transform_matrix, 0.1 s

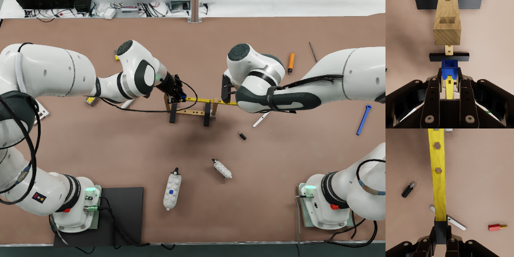R 354 -226 152, -4 -32 -95, 99 -11 -1, 18. L 390 68 154, -6 -50 -86, 99 -12 0, 24. Camera -85 30 1055, 34 0 -94, -1 -100 0
right matrix: 0.100 0.994 -0.042 0.354 0.941 -0.109 -0.321 -0.226 -0.323 -0.008 -0.946 0.152; gripper: 0.018
left matrix: 0.105 0.993 -0.057 0.390 0.858 -0.120 -0.499 0.068 -0.502 0.003 -0.865 0.154; gripper: 0.024

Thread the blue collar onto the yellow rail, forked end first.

right matrix: 0.101 0.994 -0.043 0.354 0.941 -0.110 -0.321 -0.226 -0.323 -0.008 -0.946 0.152; gripper: 0.000
left matrix: 0.105 0.993 -0.057 0.388 0.855 -0.120 -0.504 0.063 -0.507 0.005 -0.862 0.155; gripper: 0.000
